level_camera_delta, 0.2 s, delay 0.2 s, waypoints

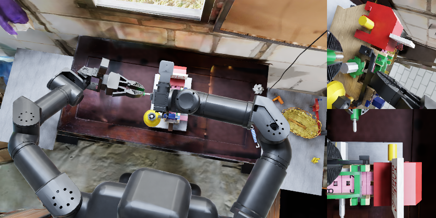R 5 1167 269, 2 98 20, 99 0 -12, 7. L -95 1216 313, 95 24 -20, -10 -36 -93, 14. Camera 1376, 0 98 19, 100 0 0

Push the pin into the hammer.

R500500500499501501496 L523485519498502499486
